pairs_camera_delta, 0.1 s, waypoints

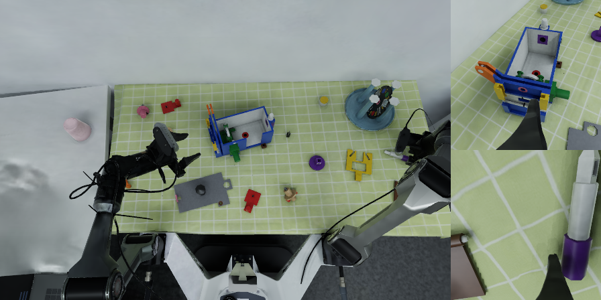R 656 26 984, 14 34 93, 42 -87 26, 39. L -102 -10 802, 73 -27 63, 52 81 -26, 64. Camera 999, -6 -33 -94

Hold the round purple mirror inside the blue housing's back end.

R: position x=-6 y=+4 z=+3 rotation rx=-0.2 ry=-1.0 rz=+0.5 grip=+1 | L: position x=-1 y=+1 z=+0 rotation rx=-0.1 ry=-0.1 rz=-0.1 grip=+1
